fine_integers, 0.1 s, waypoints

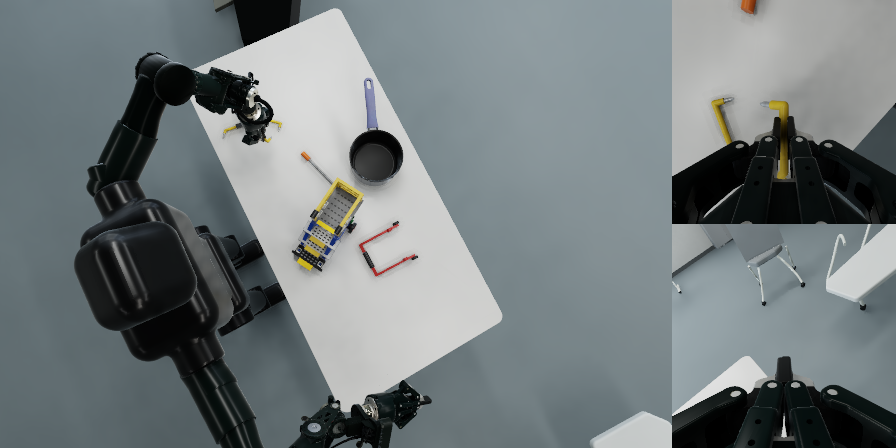R 401 -559 250, 83 -37 -42, -53 -75 -40, 0. L 343 323 98, -1 -13 -99, -83 -55 8, 8. Camera 320 -207 1512, 7 13 -99, 88 -47 0
40101,-55924,25025,-23913,11075,-16742,0,34252,32341,9795,26662,-14181,824,832

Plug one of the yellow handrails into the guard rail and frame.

39939,-55077,24646,-23990,11016,-16697,2900,33646,29226,11934,26061,-12639,1957,0
